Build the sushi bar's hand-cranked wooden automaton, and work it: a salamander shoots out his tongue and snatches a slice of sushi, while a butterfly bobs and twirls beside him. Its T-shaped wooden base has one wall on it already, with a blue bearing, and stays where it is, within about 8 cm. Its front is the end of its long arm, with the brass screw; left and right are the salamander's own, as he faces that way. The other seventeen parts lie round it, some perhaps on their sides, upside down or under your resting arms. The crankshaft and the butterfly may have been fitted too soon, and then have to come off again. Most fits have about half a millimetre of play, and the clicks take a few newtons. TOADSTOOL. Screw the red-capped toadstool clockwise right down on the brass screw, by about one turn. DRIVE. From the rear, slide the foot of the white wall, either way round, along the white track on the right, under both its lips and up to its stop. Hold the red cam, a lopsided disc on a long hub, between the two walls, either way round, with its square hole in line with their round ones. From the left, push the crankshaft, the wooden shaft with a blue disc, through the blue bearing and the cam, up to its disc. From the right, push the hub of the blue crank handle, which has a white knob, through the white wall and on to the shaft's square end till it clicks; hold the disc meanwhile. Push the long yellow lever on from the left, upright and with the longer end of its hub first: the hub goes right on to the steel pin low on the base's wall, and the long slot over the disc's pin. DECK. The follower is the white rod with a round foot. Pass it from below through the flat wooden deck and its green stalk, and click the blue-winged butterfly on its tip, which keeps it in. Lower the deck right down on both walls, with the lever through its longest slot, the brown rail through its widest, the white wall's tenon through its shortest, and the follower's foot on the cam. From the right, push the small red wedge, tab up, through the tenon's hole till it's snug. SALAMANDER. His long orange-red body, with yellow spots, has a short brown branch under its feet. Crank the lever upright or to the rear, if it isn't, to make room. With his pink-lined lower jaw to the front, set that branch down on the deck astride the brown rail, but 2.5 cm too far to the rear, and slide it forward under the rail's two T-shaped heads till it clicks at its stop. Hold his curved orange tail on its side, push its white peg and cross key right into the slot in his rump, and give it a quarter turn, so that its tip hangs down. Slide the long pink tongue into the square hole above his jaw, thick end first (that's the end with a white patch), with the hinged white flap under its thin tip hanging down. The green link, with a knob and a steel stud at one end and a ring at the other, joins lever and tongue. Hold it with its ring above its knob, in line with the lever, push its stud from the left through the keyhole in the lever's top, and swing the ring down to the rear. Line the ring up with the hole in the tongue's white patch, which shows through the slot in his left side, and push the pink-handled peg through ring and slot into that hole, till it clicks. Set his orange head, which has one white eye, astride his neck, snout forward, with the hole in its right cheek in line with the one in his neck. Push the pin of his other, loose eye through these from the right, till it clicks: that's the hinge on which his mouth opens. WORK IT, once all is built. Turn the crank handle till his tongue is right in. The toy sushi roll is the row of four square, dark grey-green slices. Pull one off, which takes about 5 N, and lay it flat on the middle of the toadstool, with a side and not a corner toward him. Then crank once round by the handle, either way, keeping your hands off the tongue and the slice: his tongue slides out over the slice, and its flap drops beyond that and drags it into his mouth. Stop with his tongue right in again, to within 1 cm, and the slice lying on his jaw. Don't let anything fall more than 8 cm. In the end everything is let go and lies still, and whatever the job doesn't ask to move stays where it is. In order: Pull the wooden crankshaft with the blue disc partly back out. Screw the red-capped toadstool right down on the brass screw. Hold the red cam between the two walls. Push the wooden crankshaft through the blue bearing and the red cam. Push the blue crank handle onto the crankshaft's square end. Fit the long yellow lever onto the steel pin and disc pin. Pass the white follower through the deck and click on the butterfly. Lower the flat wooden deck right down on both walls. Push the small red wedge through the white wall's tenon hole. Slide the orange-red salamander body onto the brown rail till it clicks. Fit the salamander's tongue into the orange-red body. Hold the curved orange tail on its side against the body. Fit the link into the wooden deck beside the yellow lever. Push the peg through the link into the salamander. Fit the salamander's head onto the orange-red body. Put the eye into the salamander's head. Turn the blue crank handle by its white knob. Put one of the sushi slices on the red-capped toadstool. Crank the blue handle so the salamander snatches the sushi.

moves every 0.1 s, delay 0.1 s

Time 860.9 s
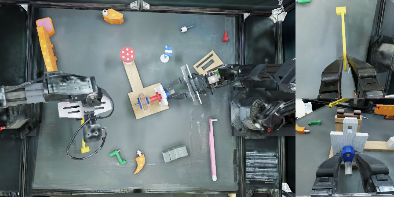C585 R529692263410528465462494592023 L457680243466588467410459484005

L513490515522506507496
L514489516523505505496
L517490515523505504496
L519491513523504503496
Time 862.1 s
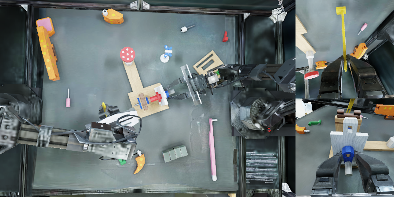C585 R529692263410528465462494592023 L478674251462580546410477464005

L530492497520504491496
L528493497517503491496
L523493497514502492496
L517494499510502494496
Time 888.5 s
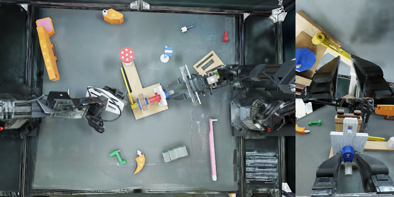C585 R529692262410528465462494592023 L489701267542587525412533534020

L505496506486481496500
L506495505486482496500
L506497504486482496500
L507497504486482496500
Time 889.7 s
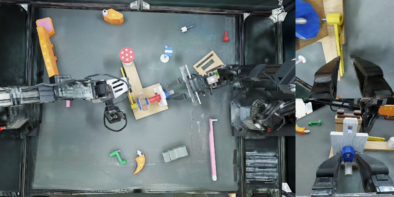C585 R529692262410528465462494592023 L490704270538592508414538467020

L509494500499499497500
L509493501
L509493501
L508494501
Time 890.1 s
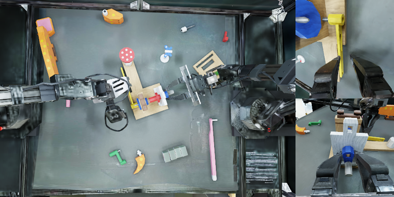C585 R529692262410528465462494592023 L491704270539592507414539466020

L506496501
L504497501
L502498500
hold
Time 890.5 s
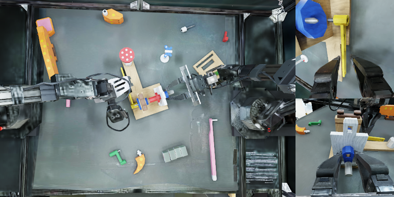C585 R529692262410528465462494592023 L493703270540591507415540466020

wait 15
L502503500501500498500
L503506500502500495500
L503510500502500495500
L500515498
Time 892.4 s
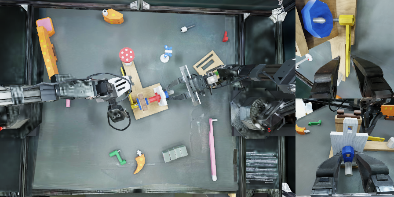C585 R529692262410528465462494592023 L496702271546588510418547467020

L498519497500500500500
L497520497
L496520496499500502490
L496519495499500502489
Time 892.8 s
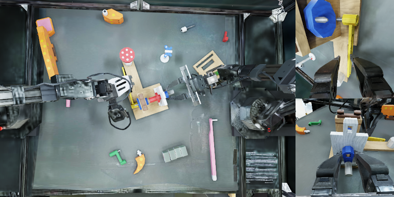C585 R529692262411528465462495592023 L496703271548587511419549467018

L494518496499500503493
L496515496
L495515496
L495516496
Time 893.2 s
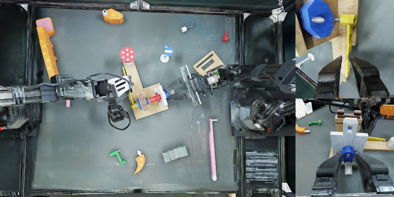C585 R529692262410528465462495592023 L496703271548587511419549467012

L496512496503500503500
L496510496506500503500
L496508497510501503500
L496507497512503504500
R498500501 L497505497512504502500
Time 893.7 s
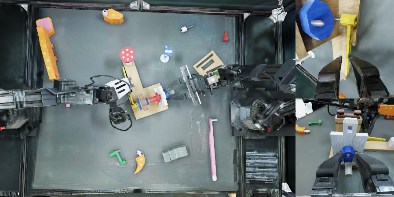C585 R529692262410528465462495592023 L496703271547586520420551469012

R498500501 L497505498510505499500
L495506497508505498500
L494506495507506498500
L495505493507506498500
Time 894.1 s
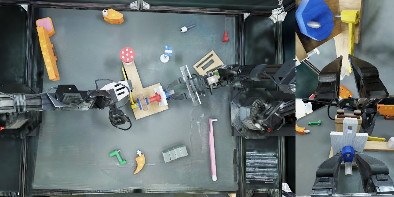C585 R529692262410528465462495593023 L496702273551581528422558475011

L495503492507506498500
L496502492507506498500
L495501493507505497500
L496500494508505496500
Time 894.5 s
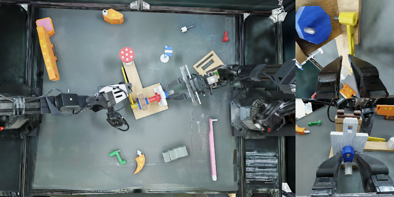C585 R529692262410527465462494592023 L497701272557576532425563482011

L496499494509506496500
L496501495507505498500
L496502495505504500500
L495503496
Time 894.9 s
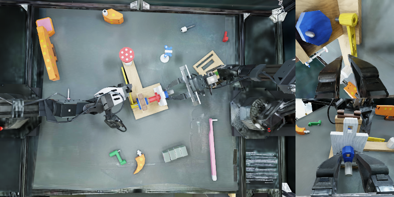C585 R528692262410527465462494592023 L497700272562571535428568490011

L494504496
L494505496
L495504496
L496503497
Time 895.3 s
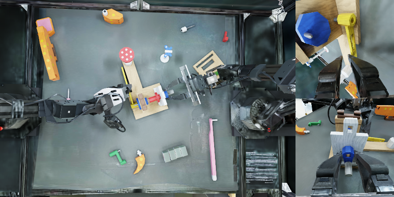C585 R528692262410527465462494592023 L496701271561571535427568491011

L497502498
hold
hold
hold
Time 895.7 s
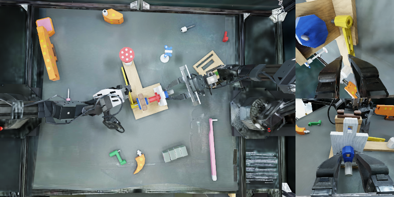C585 R529692262410528465462494592023 L496701270561571535427567491011

hold
L497500500498498497517
L493500499496496494517
L491501499496495493510
L492502498497495492500
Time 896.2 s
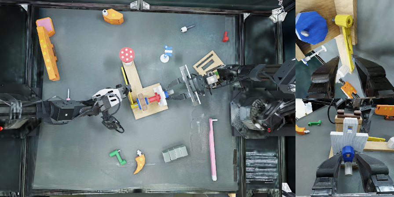C585 R529692262410528465462494592023 L494701270564569535432571483027

L493504498498496493500
L495505499498497493500
L498508500499499497500
L500512501
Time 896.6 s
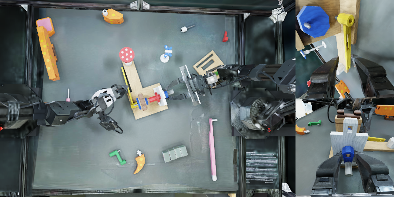C585 R529692262410528465462494592023 L492701270568563536440577477027

L500512501
L502511503
L504510503
L503508504
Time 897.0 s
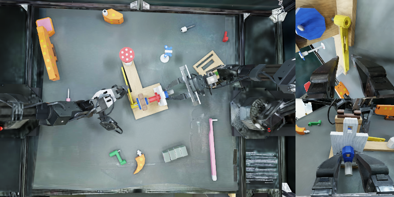C585 R529692262410528465462494592023 L492704269568564535439576478027

L504505503
L504503504
L504502504
L503502503
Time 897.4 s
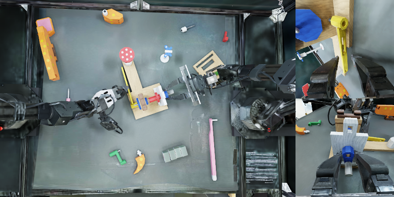C585 R529692262410528465462494592023 L492704269568564535439576479027

L504502503
L503502503
L502501503
L500501503
